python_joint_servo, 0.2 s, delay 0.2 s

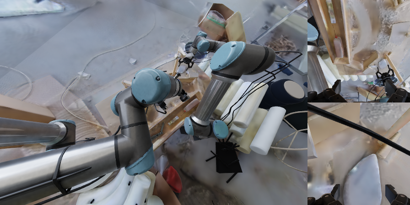R joints 74 -49 80 -100 -82 22, 639 -484 18, -29 24 -93, 64 77 0, 88. L joints 4 -80 93 -142 -74 -18, 255 -203 374, 31 -59 -74, 88 47 0, 88. Camera 74 -3 765, 29 -13 -95, -17 -98 9
right.servo_j([1.283, -0.860, 1.394, -1.746, -1.423, 0.381])
right.gripper.move(0.088)
left.servo_j([0.070, -1.400, 1.622, -2.486, -1.297, -0.316])
left.gripper.move(0.088)

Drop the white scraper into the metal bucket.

right.servo_j([1.284, -0.855, 1.401, -1.757, -1.423, 0.383])
right.gripper.move(0.087)
left.gripper.move(0.087)
